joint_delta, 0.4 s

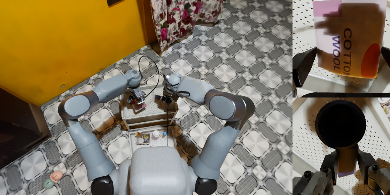R joints -103 -77 54 96 -68 35 27, 495 -100 467, 9 16 -98, -87 50 0, 28. L joints 122 69 -79 -85 -30 -17 67, 489 80 453, -6 -3 -100, -44 90 0, 90. Camera 47 24 1499, 41 -1 -91, -4 -100 -1

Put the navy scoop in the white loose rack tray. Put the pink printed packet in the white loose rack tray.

R547528490582510492467472 L466468500407500550485459
